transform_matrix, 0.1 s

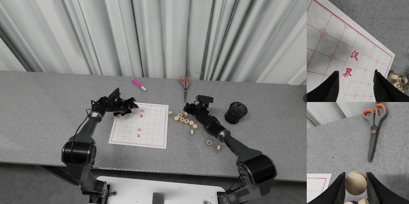R 433 -126 91, 78 34 -52, 15 -91 -38, 25. L 403 187 75, 40 -51 -77, 32 -71 63, 40. Camera -116 43 905, 56 3 -82, 6 -100 0
right matrix: 0.604 0.146 0.784 0.433 -0.221 -0.914 0.340 -0.126 0.766 -0.379 -0.519 0.091; gripper: 0.025
left matrix: 0.860 0.319 0.398 0.403 0.496 -0.706 -0.506 0.187 0.120 0.632 -0.765 0.075; gripper: 0.040

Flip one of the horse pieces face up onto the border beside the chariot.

right matrix: 0.554 0.279 0.784 0.429 -0.297 -0.814 0.500 -0.090 0.778 -0.510 -0.368 0.108; gripper: 0.018
left matrix: 0.826 0.468 0.313 0.377 0.549 -0.548 -0.631 0.157 -0.124 0.693 -0.710 0.078; gripper: 0.041
